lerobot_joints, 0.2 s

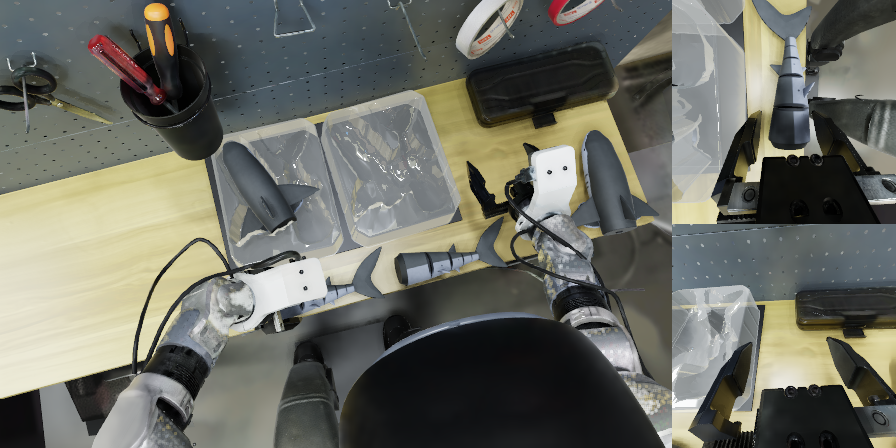R joints -29 -18 -13 61 10 -23 23, 321 -238 74, 91 8 -42, 7 -100 -4, 83. L joints -40 38 -56 30 0 3 -41, 206 91 35, 0 -45 -89, -100 0 0, 56. Camera 126 47 839, 21 -5 -98, -24 -97 0
{"right_j1.pos": -28.8, "right_j2.pos": -17.9, "right_j3.pos": -13.4, "right_j4.pos": 61.3, "right_j5.pos": 10.1, "right_j6.pos": -23.2, "right_j7.pos": 23.0, "right_grip.pos": 100, "left_j1.pos": -39.6, "left_j2.pos": 37.7, "left_j3.pos": -55.9, "left_j4.pos": 30.2, "left_j5.pos": 0.0, "left_j6.pos": 2.7, "left_j7.pos": -41.5, "left_grip.pos": 67}

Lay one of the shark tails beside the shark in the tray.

{"right_j1.pos": -28.8, "right_j2.pos": -17.9, "right_j3.pos": -13.4, "right_j4.pos": 61.3, "right_j5.pos": 10.1, "right_j6.pos": -23.2, "right_j7.pos": 23.0, "right_grip.pos": 100, "left_j1.pos": -39.7, "left_j2.pos": 37.4, "left_j3.pos": -56.4, "left_j4.pos": 30.3, "left_j5.pos": 0.0, "left_j6.pos": 2.7, "left_j7.pos": -41.7, "left_grip.pos": 16}
